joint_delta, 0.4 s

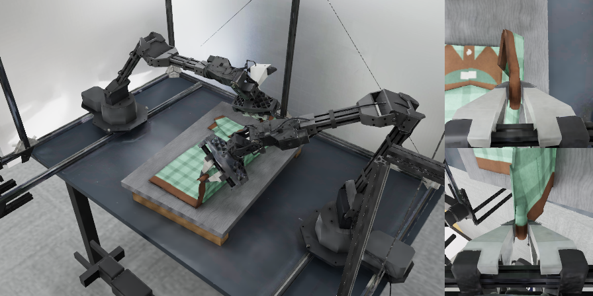R joints 33 -18 36 -16 33 133, -187 -139 206, -23 58 -78, -3 -81 -59, 12. L joints 5 37 -41 29 81 -96, 135 -99 199, 47 -17 -87, 7 -97 23, 12. Camera -827 -729 989, 60 50 -62, 64 -77 0

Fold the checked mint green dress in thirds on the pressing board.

R510498550508479512488 L502552457507488489488
